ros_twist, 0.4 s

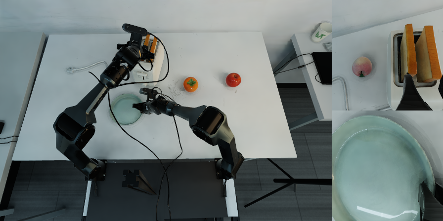R 295 94 19, 25 43 -87, -1 -90 -44, 5. L 464 78 289, 75 -4 -66, -20 -96 -17, 32. Camera -50 -33 875, 36 0 -93, -1 -100 -1

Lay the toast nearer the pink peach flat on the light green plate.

right_twist: {linear: {x: -0.016, y: -0.035, z: 0.129}, angular: {x: 0.00, y: 0.00, z: 0.00}}
right_gripper: {position: 0.000}
left_twist: {linear: {x: 0.000, y: 0.000, z: 0.000}, angular: {x: 0.00, y: 0.00, z: 0.00}}
left_gripper: {position: 0.032}
